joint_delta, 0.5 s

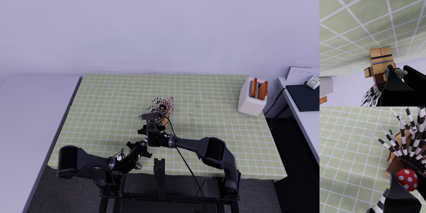R joints 70 113 -90 -45 54 81, 276 104 138, 64 15 -75, 21 -98 -1, 31. L joints -74 69 -14 82 42 68, 195 144 82, 74 -21 -63, 41 89 18, 18. Camera -195 18 1016, 57 4 -82, 3 -100 -2

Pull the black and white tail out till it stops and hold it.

R500510495504505498469 L500500500500500500482
